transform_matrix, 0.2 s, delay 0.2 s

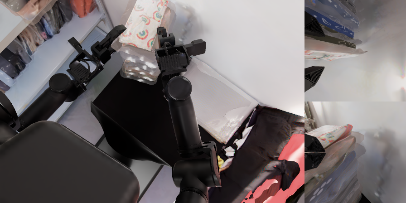R 555 184 346, 55 61 -57, -38 -43 -82, 0. L 463 305 334, 99 -10 -7, 7 -1 100, 60. Camera 194 -49 1044, 14 11 -98, 60 -80 0
right matrix: 0.747 -0.378 0.547 0.555 -0.665 -0.428 0.612 0.184 0.003 -0.821 -0.571 0.346; gripper: 0.000
left matrix: 0.097 0.070 0.993 0.463 0.995 -0.009 -0.096 0.305 0.002 0.998 -0.071 0.334; gripper: 0.060

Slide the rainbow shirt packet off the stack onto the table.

right matrix: 0.751 -0.382 0.538 0.545 -0.660 -0.432 0.615 0.198 -0.002 -0.817 -0.576 0.336
left matrix: 0.097 0.071 0.993 0.461 0.995 -0.005 -0.097 0.307 -0.002 0.997 -0.071 0.334; gripper: 0.058
